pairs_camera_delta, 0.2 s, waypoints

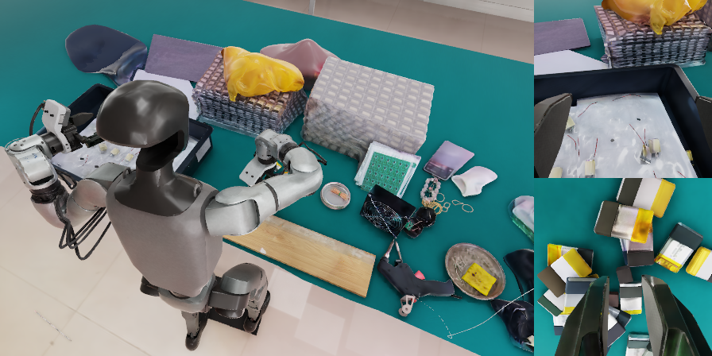R -9 9 947, -6 61 79, -75 -55 37, 20. L -416 -135 762, 59 -49 64, 80 50 -34, 82. Camera 823, 0 -55 -84

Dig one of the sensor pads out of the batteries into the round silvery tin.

R: position x=+1 y=-1 z=+4 rotation rx=+0.6 ry=-1.1 rz=-2.4 grip=-1
